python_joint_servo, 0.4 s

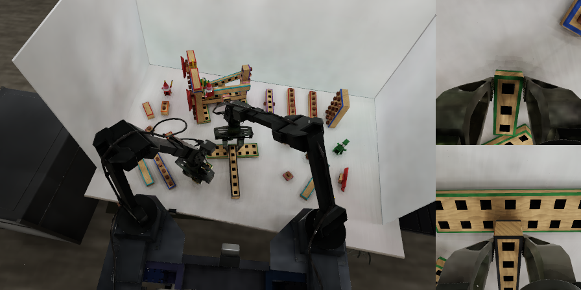R joints 36 38 -5 7 68 27, 328 1 54, -23 -3 -97, 11 -99 0, 31. L joints -39 7 53 -3 29 -7, 191 135 49, -1 -2 -100, 49 87 -2, 32. Camera -197 31 996, 50 3 -87, 7 -100 1
right.servo_j([0.636, 0.658, -0.079, 0.128, 1.182, 0.465])
right.gripper.move(0.031)
left.servo_j([-0.672, 0.116, 0.930, -0.058, 0.513, -0.119])
left.gripper.move(0.032)

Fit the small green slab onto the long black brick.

right.gripper.move(0.000)
left.servo_j([-0.668, 0.156, 0.936, -0.063, 0.486, -0.111])
left.gripper.move(0.000)
